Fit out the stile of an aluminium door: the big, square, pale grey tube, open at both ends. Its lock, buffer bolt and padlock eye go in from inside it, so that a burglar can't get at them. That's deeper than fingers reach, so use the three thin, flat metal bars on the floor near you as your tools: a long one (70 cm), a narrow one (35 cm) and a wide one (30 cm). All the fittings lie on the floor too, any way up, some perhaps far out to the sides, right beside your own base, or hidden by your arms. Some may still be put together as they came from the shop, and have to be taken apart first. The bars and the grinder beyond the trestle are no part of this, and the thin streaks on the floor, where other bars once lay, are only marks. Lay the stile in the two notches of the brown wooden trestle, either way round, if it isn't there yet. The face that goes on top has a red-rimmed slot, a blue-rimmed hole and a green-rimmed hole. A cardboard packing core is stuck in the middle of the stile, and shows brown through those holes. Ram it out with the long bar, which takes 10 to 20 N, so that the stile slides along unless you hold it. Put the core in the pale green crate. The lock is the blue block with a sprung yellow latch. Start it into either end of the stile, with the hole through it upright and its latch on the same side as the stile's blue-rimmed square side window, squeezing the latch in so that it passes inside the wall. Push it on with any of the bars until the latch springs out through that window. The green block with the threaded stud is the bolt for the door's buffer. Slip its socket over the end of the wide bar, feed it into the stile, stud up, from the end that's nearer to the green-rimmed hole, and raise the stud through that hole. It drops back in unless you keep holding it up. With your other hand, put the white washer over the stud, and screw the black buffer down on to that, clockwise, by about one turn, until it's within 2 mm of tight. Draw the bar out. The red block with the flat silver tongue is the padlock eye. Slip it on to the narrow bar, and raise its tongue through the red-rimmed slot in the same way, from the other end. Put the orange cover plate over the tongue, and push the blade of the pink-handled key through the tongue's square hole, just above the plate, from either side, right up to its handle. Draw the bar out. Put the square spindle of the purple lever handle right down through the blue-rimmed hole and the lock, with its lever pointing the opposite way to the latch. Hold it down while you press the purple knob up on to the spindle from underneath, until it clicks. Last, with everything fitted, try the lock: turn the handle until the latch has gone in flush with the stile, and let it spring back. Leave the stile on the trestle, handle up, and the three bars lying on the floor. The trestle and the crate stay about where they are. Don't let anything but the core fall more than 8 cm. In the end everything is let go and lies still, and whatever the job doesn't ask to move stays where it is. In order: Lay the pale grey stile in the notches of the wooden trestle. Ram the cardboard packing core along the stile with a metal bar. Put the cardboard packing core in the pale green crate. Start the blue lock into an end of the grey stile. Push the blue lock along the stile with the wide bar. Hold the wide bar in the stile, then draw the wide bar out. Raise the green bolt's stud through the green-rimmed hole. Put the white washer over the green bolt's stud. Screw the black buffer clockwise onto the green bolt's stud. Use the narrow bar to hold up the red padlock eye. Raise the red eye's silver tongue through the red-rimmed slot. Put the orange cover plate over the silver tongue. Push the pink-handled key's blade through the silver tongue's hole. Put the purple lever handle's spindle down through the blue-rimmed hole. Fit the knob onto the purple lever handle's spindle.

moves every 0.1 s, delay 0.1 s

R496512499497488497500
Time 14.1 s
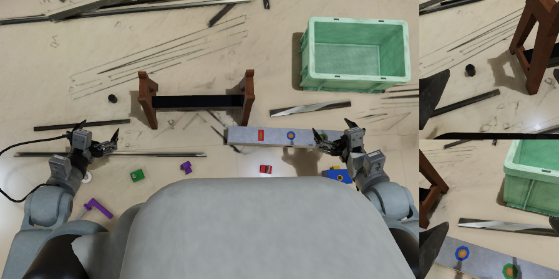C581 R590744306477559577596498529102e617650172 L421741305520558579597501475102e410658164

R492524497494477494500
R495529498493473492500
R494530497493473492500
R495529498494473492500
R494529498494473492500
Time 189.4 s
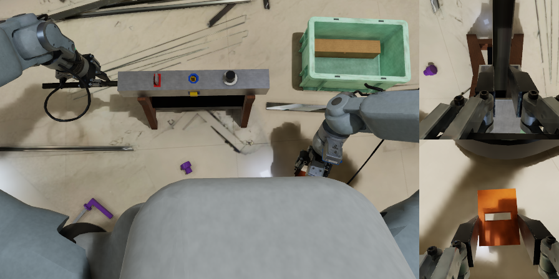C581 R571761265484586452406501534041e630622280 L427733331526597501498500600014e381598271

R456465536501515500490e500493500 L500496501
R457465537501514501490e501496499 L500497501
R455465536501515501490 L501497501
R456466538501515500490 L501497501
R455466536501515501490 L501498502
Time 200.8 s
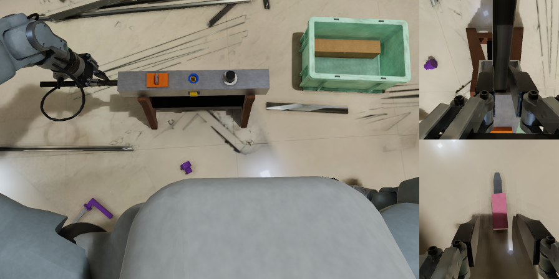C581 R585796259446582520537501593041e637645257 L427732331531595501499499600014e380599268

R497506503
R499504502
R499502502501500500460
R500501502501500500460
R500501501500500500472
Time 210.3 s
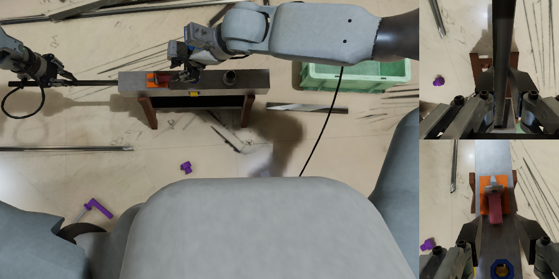C581 R474717334442581498498501600036e595618308 L403733331533594501500499600014e376601263

R503498499e496486502 L468559488499498502490e505532515
R502499500 L485569481e508539519
L490569483
L492570482
Re495491502 L491570481
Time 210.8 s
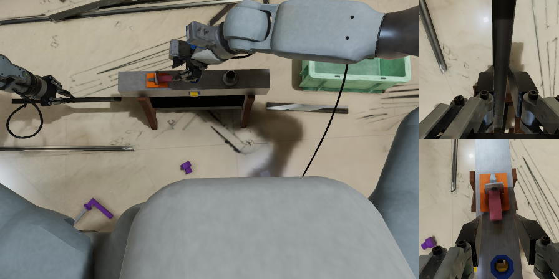C581 R475716334442581498498501600036e595613308 L391763326533594502499498600014e380619271

Re494489502 L490566482
L490562484
L490548490e514546499
L490535494e510536495
L492522500
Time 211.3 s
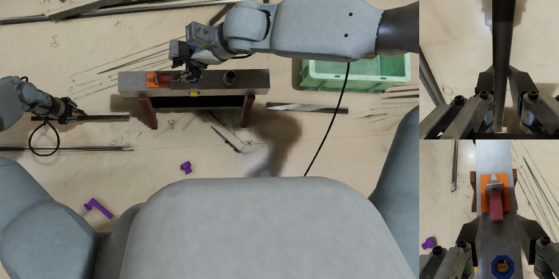C581 R475716334442582498498501600036e593611309 L390792319532595500499500600014e389642278

L495517501
Re496492502 L494511500
Re495491502 L494507499
L495503500
L497501500
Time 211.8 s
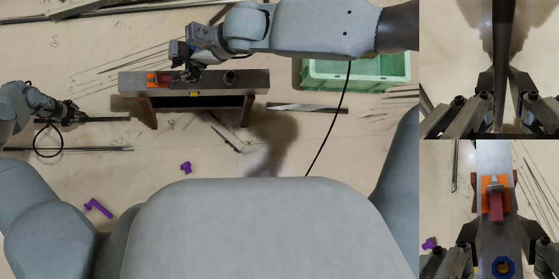C581 R475716334442581498498501600036e592609309 L389798319532595501499500600014e393650277

L497500501
L497500500
L497500500
L497500500
L497500500
L497500500
L497500500
L497500500
L498500500
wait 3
L498500500500499501518
L498500500500499501518
L500499500500500500515
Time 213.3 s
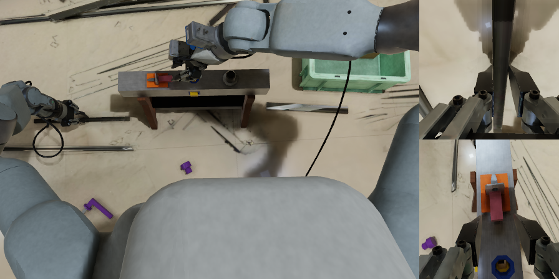C581 R475716334442582498498501600036e592609309 L388798319531595501498500600021e392650277

L499499500500500500505
hold
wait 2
L494482499
L488464499
L488466478508503499533
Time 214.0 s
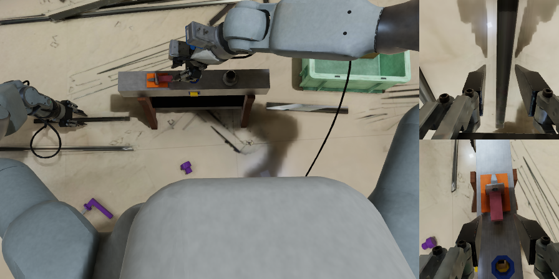C581 R475716334442582498498501600036e592609309 L386794318531595500498500600031e389646275

L497478453515507498533
L507488429512504496524
L514489433512500496507
L516490437510493496500
L517490435506487496500
